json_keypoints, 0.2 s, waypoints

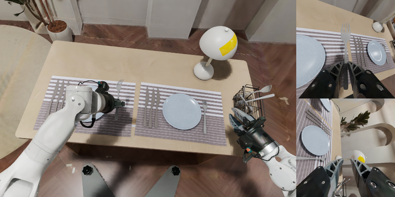R 445 -372 218, 87 45 -23, 31 -11 95, 27. L 510 85 116, 41 -40 -82, -18 -92 36, 9. Camera 148 9 849, 48 -7 -88, 1 -100 9
{"right": {"points": [341.0, -425.3, 245.3, 437.6, -369.2, 195.5, 452.0, -374.2, 240.2]}, "left": {"points": [460.3, 132.7, 214.2, 507.1, 71.9, 120.9, 512.1, 98.1, 110.8]}}

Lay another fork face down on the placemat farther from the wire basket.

{"right": {"points": [335.9, -425.3, 237.4, 437.6, -375.8, 190.7, 452.3, -387.7, 235.0]}, "left": {"points": [469.0, 136.3, 210.8, 513.0, 90.5, 108.5, 515.8, 109.6, 103.1]}}
